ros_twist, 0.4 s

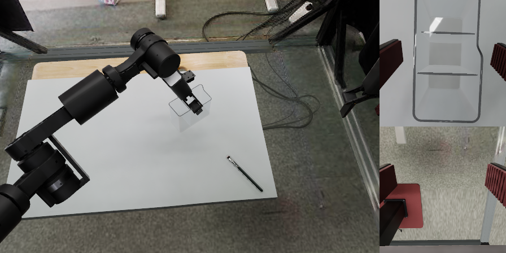R 453 -438 193, 4 0 -100, -1 -100 0, 86. L 598 5 88, 18 -30 -94, -85 -53 1, 86. Camera -2 55 962, 51 -4 -86, -8 -100 0

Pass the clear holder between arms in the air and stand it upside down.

right_twist: {linear: {x: 0.000, y: 0.000, z: 0.000}, angular: {x: 0.00, y: 0.00, z: 0.00}}
right_gripper: {position: 0.086}
left_twist: {linear: {x: 0.001, y: 0.006, z: -0.026}, angular: {x: 0.00, y: 0.03, z: 0.00}}
left_gripper: {position: 0.066}
